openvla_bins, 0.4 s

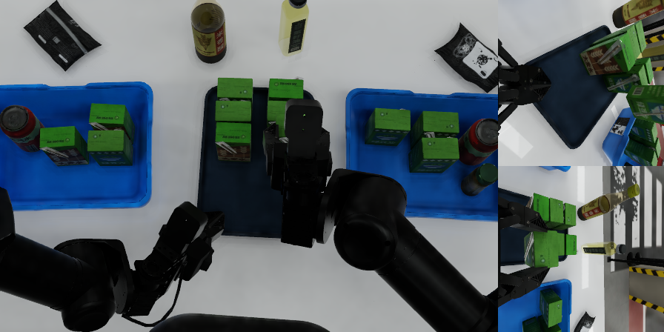R 75 -62 1053, 1 -49 87, 100 2 0, 57. L -55 95 1178, 45 -36 82, 79 58 -18, 0. Camera 1176, 0 -28 -96

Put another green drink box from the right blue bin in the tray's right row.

118 133 184 127 130 130 114 128 128 128 128 128 128 0
